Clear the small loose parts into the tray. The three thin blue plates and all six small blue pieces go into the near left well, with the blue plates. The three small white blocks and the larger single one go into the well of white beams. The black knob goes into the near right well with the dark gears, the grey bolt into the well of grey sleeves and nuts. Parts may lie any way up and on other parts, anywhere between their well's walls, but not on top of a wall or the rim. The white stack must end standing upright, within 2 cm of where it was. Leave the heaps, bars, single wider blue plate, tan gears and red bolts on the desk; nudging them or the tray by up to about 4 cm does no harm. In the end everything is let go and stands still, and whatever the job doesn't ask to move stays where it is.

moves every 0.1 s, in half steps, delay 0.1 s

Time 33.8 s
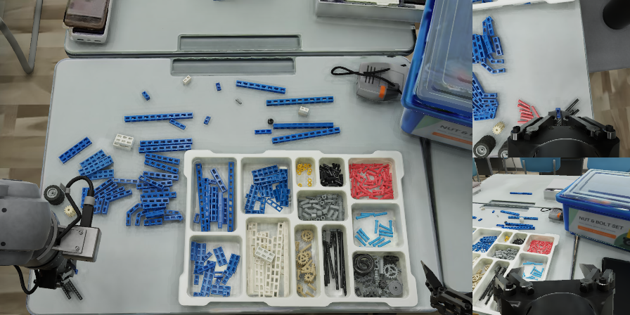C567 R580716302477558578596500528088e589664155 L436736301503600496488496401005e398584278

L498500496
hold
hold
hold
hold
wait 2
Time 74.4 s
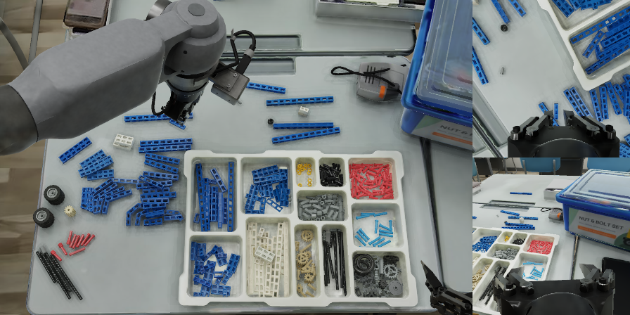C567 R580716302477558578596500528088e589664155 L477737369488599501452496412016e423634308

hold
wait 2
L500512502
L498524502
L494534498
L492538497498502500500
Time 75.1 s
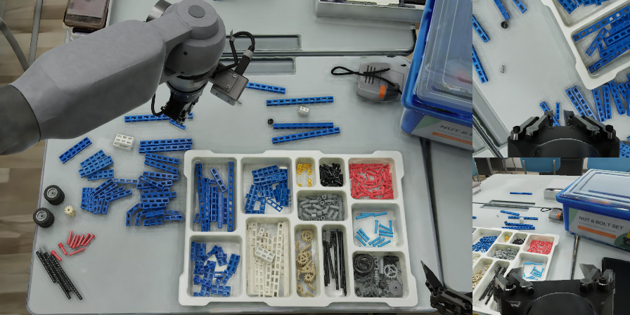C567 R580716302477558578596500528088e589664155 L477739370488599502453496412016e424634308

L494532500
L496526500
L498516500
L498512500
L500506500500500500485
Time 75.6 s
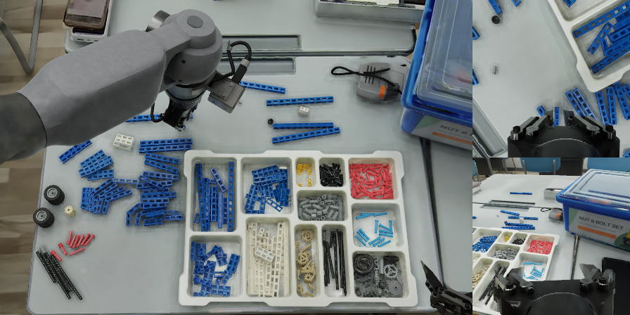C567 R580716302477558578596500528088e589664155 L476745370489599501452496412016e425637308

L500504500500500500485e504490502
L500502500500500500491e504490502
hold
L498484498
L498468498
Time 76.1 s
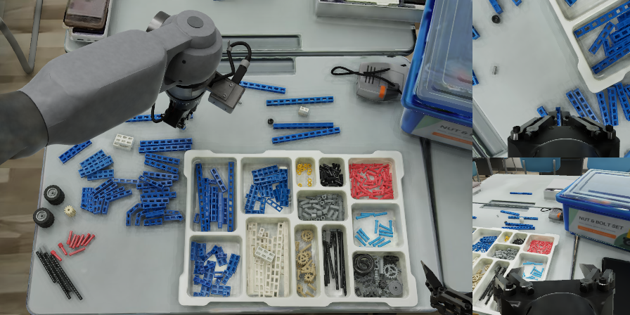C567 R580716302477558578596500528088e589664155 L476746370489599501452496412005e425636308

L500450500
L502442502
L502462502
L502484502
L500500496
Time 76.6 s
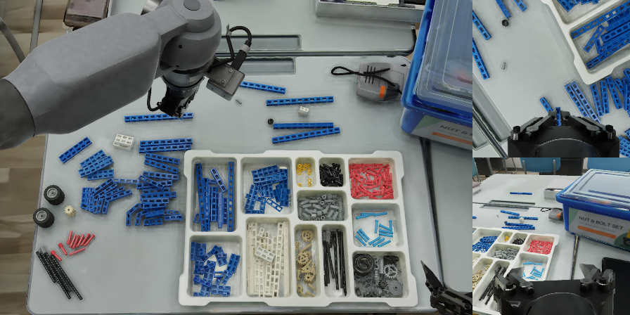C567 R580716302477558578596500528088e589664155 L476736370488599502452496412005e423630308

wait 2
L505490486500502500497
L508480473498504498497
L520480443496510494497
L528488422495512490497
L540496391493516487497
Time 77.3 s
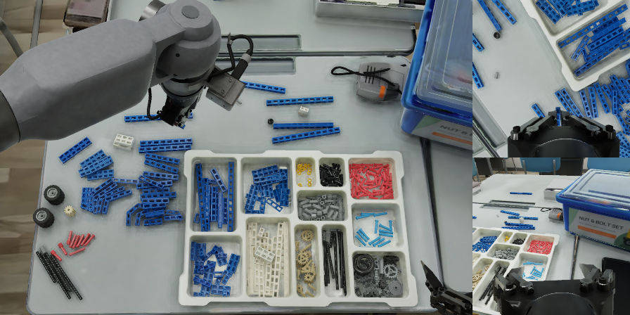C567 R580716302477558578596500528088e589664155 L478733362491600500449496414005e419629306

L545498373491518485497
L548498363489520483497
L546500363489520485497
L546500361489520485497
L548500361487522485497
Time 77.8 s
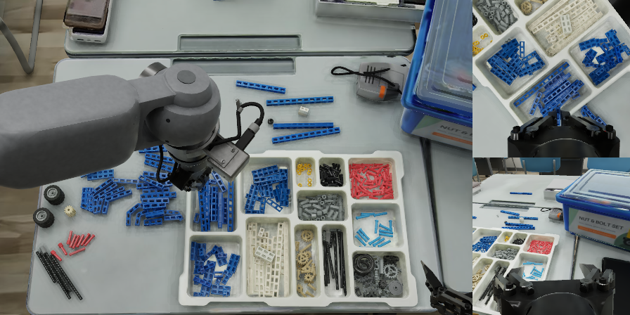C567 R580716302477558578596500528088e589664155 L489733328504600492435497424005e407630300

L541502375487518487497
L538504389489516489497
L526512420492512493497
L518522443494508496497
L508530473
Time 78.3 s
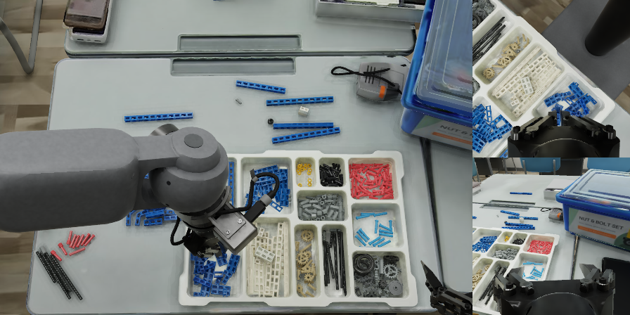C567 R580716302477558578596500528088e589664155 L497735306510598483426496433005e404634298

L503532486
L500524496
L500518498
L500508500
hold
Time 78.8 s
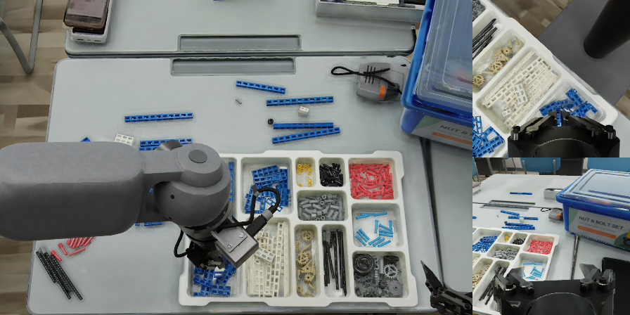C567 R580716302477558578596500528088e589664155 L497740304511598482426496433005e405637298

hold
hold
L500500502500500498514
L500500502500500500511
L498490500500500500509
L500480500
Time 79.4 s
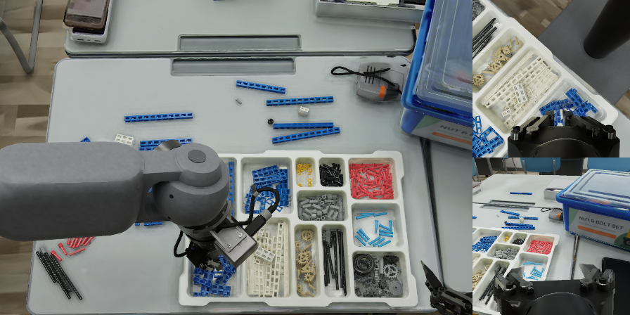C567 R580716302477558578596500528088e589664155 L497740304511598482425496433015e405636298

L501466510
L503458518502500500500
L504468552506500500500
L506482579508500501500
L506494615510498501500
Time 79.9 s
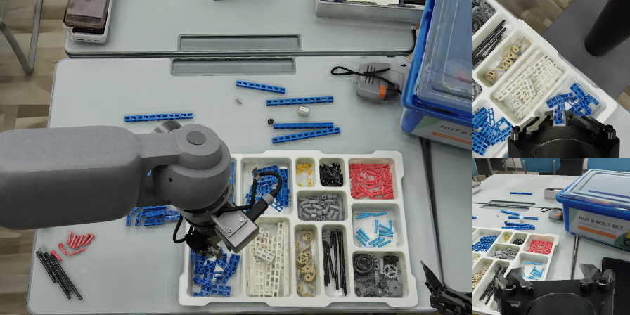C567 R580716302477558578596500528088e589664155 L498733312510598484425497434015e407633300

L506498637510498503500
L505498651512496503500
L507496653512496503500
L503498651512496503500e552514524
L505498653512498503500e560518524
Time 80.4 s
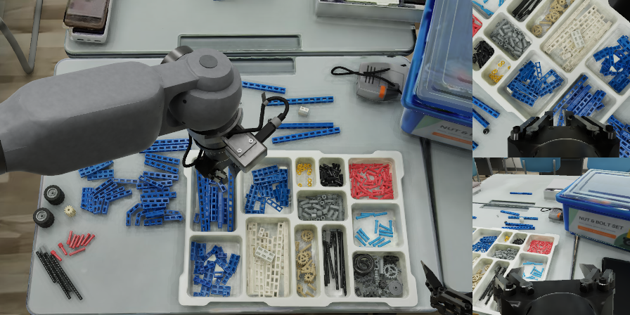C567 R580716302477558578596500528088e589664155 L499733347508599494425502434015e418632306

L505500647510496501500
L505498645510496501500
L501508622508496503500
L501516600508496503500
L499520562
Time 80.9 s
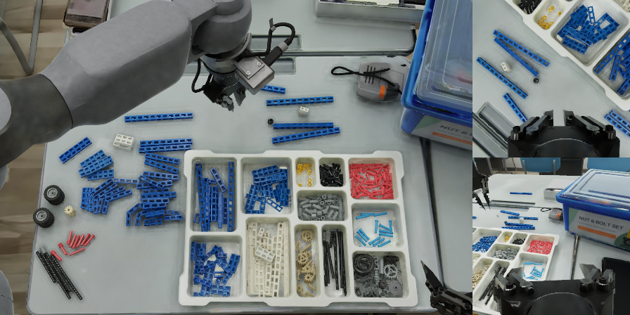C567 R580716302477558578596500528088e589664155 L501734378507600501425506434015e433636310

L496520532
L497514512
L498506504
hold
hold
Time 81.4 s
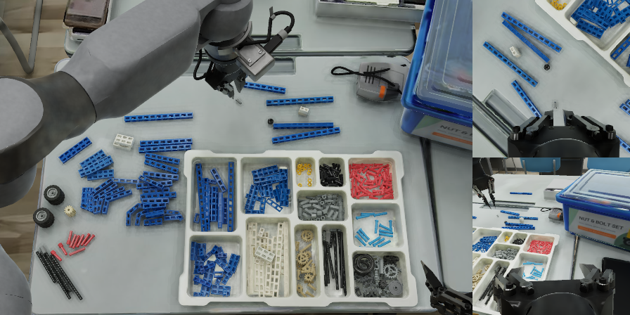C567 R580716302477558578596500528088e589664155 L501737382507600502426506433015e440639311

hold
L502512502
L506524504500498500500
L506534502
L506538502500498500500
L502532502
L500524500
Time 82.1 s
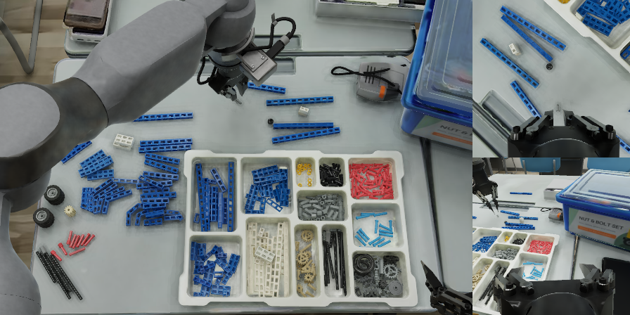C567 R580716302477558578596500528088e589664155 L502743383507600503427507432015e442641311

L500514500
L500510500
L502508498500500500486
L500504500500500500486e498514498
L500502500500500500492e498514498
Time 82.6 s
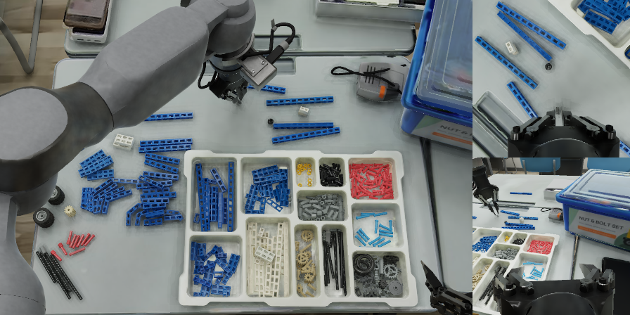C567 R580716302477558578596500528088e589664155 L502746383506600503427506432003e443643311

L504502498
L500484498
L500466498
L502448500
L504440502
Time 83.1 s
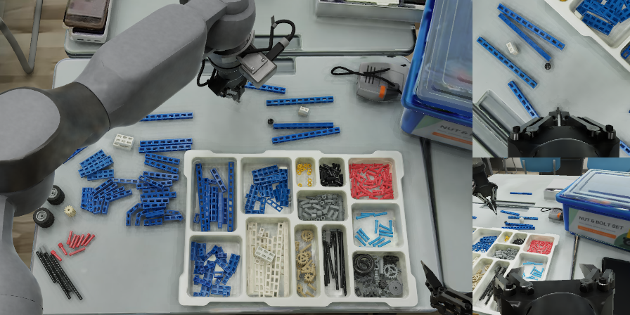C567 R580716302477558578596500528088e589664155 L502742383506600502427506432003e442643311

L504462500
L504484500
hold
hold
hold
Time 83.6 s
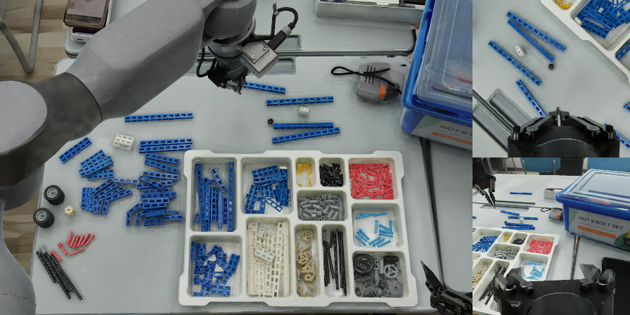C567 R580716302477558578596500528088e589664155 L502736383507600503427507432003e439639311

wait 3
L509490489502502498498
L516478477502506498498
L538480451507518492498
L555488428509524489498
L570498395509532487498
L583500380511538485498
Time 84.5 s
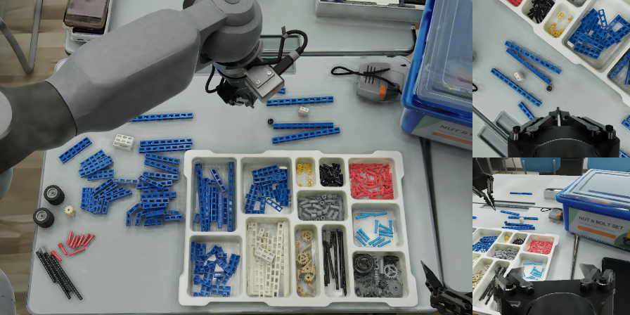C567 R580716302477558578596500528088e589664155 L510733372513599507420515441003e431638310

L586502370509540485498
L584504368507540482498e467538484
L579504375505536482498e473544484
L577504377503534482498
L561508406503528486498
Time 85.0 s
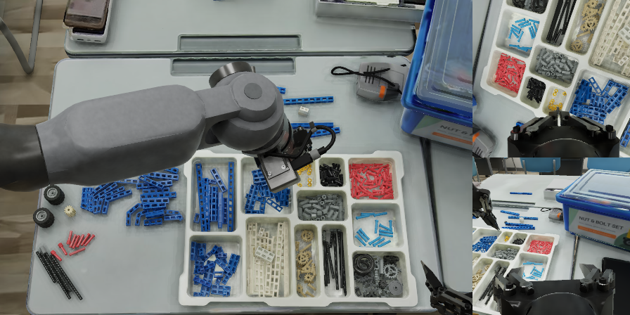C567 R580716302477558578596500528088e589664155 L532733340532595508409532473003e423644306

L543518429503520490498
L521532461500510494498
L510536479e503534492
L500530494e502528494
L502520498
